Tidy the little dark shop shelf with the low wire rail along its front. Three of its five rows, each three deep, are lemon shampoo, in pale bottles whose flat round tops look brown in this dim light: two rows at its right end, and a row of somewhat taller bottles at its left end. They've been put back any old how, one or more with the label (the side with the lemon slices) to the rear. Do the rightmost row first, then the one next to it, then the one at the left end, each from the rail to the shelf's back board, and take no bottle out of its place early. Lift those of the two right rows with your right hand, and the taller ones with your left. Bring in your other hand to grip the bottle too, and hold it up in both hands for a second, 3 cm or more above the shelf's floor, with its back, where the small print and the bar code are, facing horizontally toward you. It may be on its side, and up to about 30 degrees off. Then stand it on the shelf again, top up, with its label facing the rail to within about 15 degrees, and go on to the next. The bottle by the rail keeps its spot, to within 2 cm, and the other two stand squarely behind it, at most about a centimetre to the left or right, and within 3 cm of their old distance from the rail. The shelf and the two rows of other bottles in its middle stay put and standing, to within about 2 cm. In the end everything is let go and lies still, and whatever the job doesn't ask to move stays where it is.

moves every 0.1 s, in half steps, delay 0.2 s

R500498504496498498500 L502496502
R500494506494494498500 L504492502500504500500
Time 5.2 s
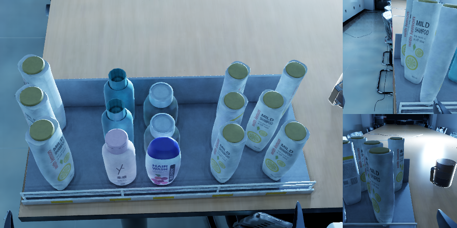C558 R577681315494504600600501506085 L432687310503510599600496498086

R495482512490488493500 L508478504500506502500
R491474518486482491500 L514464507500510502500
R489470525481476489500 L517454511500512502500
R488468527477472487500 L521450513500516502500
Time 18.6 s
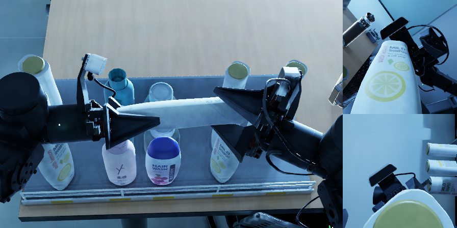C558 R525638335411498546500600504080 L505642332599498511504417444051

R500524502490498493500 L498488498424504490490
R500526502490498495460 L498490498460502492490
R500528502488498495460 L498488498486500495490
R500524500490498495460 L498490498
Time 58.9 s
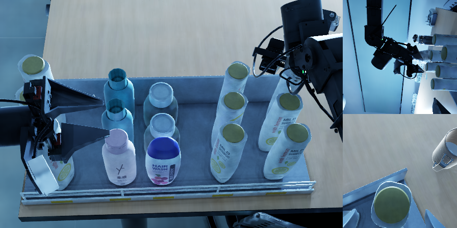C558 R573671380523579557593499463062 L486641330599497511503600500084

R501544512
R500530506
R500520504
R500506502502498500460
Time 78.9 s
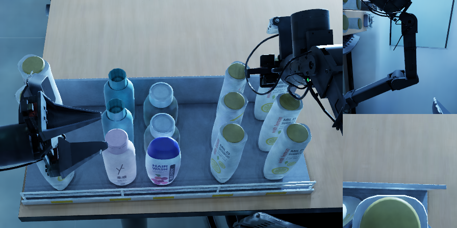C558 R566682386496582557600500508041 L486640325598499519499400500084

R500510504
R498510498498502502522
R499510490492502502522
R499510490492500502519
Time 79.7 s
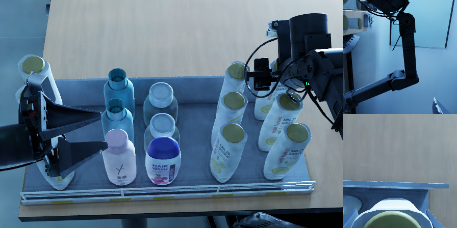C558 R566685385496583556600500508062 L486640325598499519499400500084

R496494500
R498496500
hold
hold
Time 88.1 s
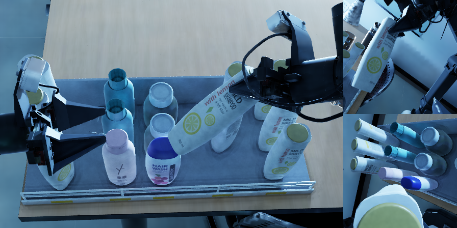C558 R535640343428564528570567525038 L486639327599500517514445418084

R471464478493502554490 L502496502546504507500
R471466478495504552490 L502496502546504509500
R473468478495504552490 L502496500546502509500
R475466479495504552490 L502498500544504507500
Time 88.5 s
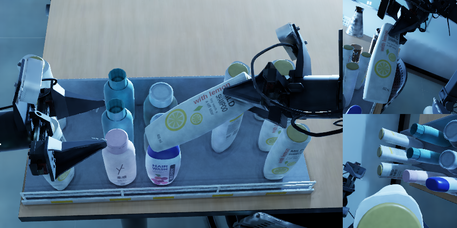C558 R532639340415543529548587513038 L486638327599500516515473405084

R475466479497504550490 L502498500538504506500
R477464479499502544490 L502498500530504504500
R483462481502502534490 L500498500522502503500
R487466483502502530490 L500500500516502503500
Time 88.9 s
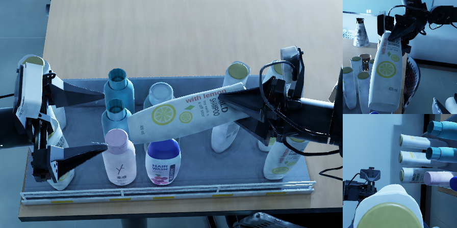C558 R529641337409522535524597503038 L486638328599501515515498401084

R487470485502504528490 L500500500514502503500
R490472491503504522490 L502500500510502501500
R494472496505506518490
R496472496507506516490
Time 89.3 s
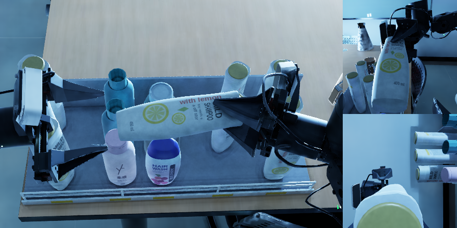C558 R526640335407508536508600498038 L486638328599501515515508401084

R498474496507504510490
R500470498510502507490
R502470498510502505490
R502472498510502503490
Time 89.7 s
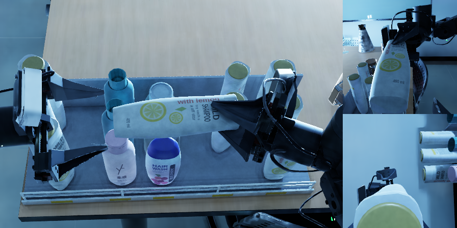C558 R525641334408503538501600495038 L486637328599501515514510402084

R502474498510502503490
R500478500508502502490
R500484502506502502490
R500490502
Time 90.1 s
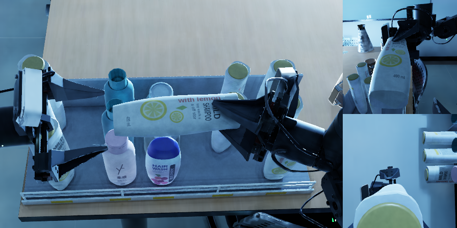C558 R525639334408501538500600497038 L486638328599501514514510402084

R500494500
hold
hold
hold
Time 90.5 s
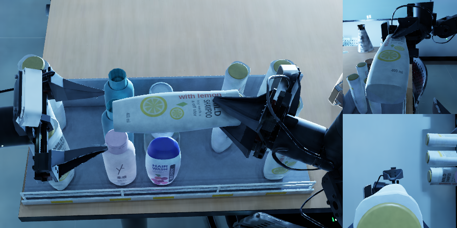C558 R525637334408500539499600500038 L486638328599501514514510402084

hold
L510500503
L520502505500502500500
L541502512500504500500
L557500517
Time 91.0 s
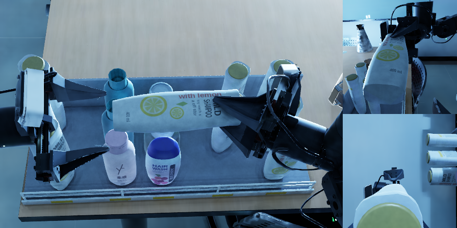C558 R525637334408500539499600500038 L487638328599501513513510401084

L565498516502500500500
L559496515
L537494512
L524494509
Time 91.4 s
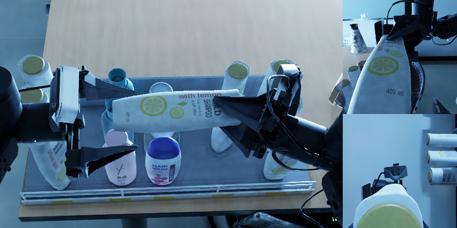C558 R525637334408500539499600500038 L498639330600501510509509401084

L522492509
L516494507500498498460
L506494504500498498460
L498494504502498498460
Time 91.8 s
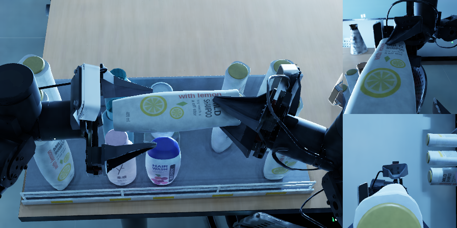C558 R525637334408500539499600500038 L503639330599501510510510401084

L498496500502500500460
L500496500502500500460
L500496500502500500460
L500496500500500500460
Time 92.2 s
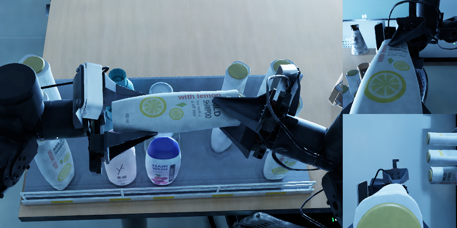C558 R525637334408500538499600500038 L504639331599501511511509401052

R502510502500500500540
R502520502500500500540
R500524502500500500538 L500498500476500497490
R498538500492500498519 L500492498456500493490
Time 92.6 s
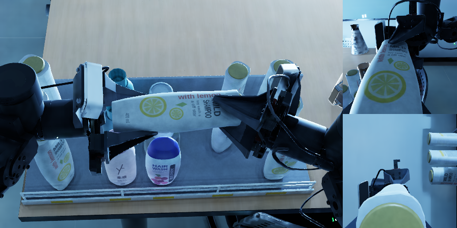C558 R525636334408498539498600502052 L504639331599501511511508401052

R498536502490500497500 L498490498418502489490
R500532502490502495500 L498490498391502486490
R500528502490502495500 L500490498375502485490
R498530504490504495500 L500488500371500485490
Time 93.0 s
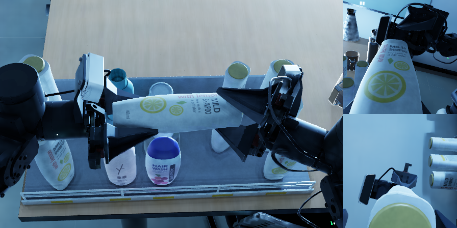C558 R526637335409496541498600504080 L504640331599502510510472405052

R496530504490504497500 L498488500371500485490
R498530502490502497500 L498488500371500485490
R498526500490500495500 L498490500393500486490
R498520498490500495500 L498490500414500489490
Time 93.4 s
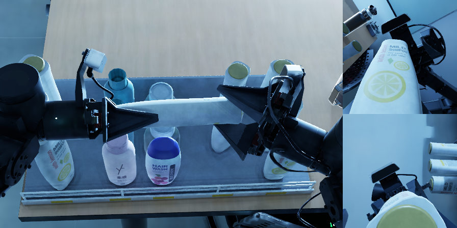C558 R526637336411496545498600504080 L504640331600502510506411456052

R496522498490498495460 L498490500454500493490
R496524498490498497460 L498488500484500495490
R496524498492496498460 L498490500
R496514496496496498460
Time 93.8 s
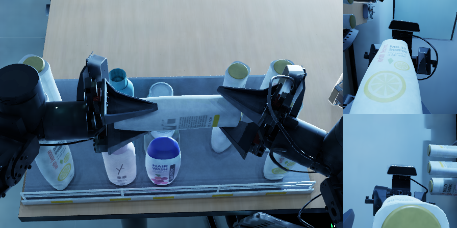C558 R526637336412498547499600502059 L504640331600501509501400501052

R496512496498496498460
R496512496496496498460
R496512496498496498460
R496506496
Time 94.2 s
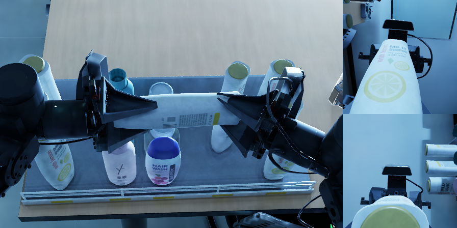C558 R526638336412499547499600501042 L504639331600500509500400500051

R496500496
R496498496
R496496496
R498496496
R498498496
